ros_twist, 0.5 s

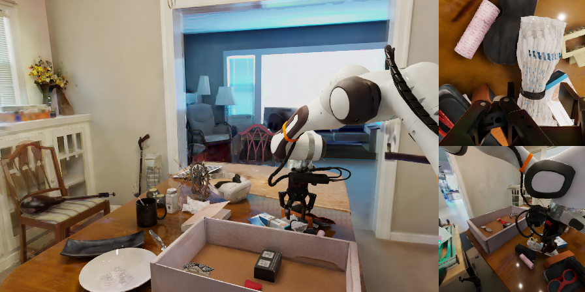R 442 -505 61, -3 19 -98, 84 53 8, 53. Camera 197 548 539, 47 -86 -19, -88 -48 -1

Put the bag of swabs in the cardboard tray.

twist: {linear: {x: -0.006, y: 0.010, z: -0.020}, angular: {x: 0.00, y: 0.00, z: 0.00}}
gripper: {position: 0.052}
